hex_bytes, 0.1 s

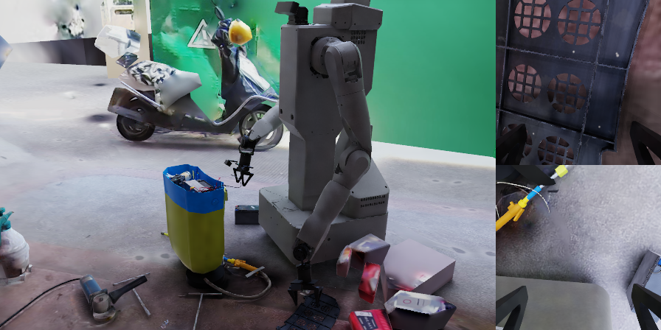R -35 855 2083, -18 95 -26, -34 19 92, 89. L 242 1150 1490, 8 92 -38, -88 24 40, 88. Camera 1176, 0 34 94, 100 0 0

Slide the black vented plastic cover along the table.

80080080080080080002C8537DD7AE7EA7F67F1026
